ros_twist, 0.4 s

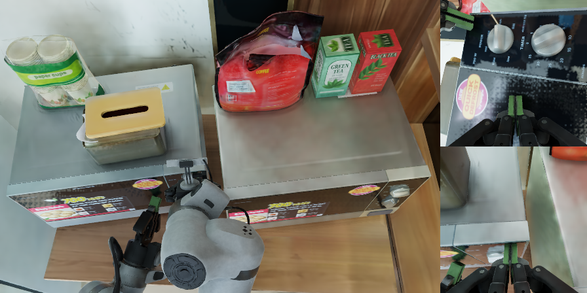R 483 455 280, 60 47 -65, 62 -79 0, 0. L 405 545 169, 91 23 34, 34 5 -94, 0. Camera 236 157 1122, 37 31 -88, 55 -83 -6

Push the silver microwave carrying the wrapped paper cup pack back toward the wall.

right_twist: {linear: {x: -0.027, y: -0.024, z: 0.003}, angular: {x: -0.03, y: 0.03, z: -0.01}}
right_gripper: {position: 0.000}
left_twist: {linear: {x: -0.036, y: -0.017, z: -0.015}, angular: {x: -0.02, y: 0.03, z: -0.02}}
left_gripper: {position: 0.000}
